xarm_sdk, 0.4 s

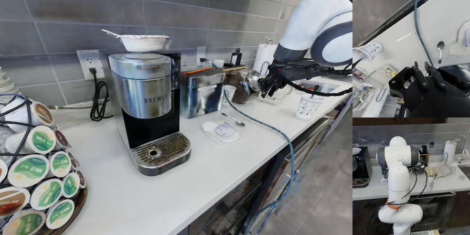R 609 -63 151, 25 -28 -93, 44 89 -14, 29. Camera 328 606 370, 73 -47 -50, -54 -84 1
arm.set_servo_cartesian([609.5, -63.5, 150.7, -171.2, 20.2, 156.6])
arm.set_gripper_position(281)

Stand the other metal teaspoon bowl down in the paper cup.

arm.set_servo_cartesian([660.5, -19.1, 108.3, -174.6, 8.8, 164.3])
arm.set_gripper_position(288)
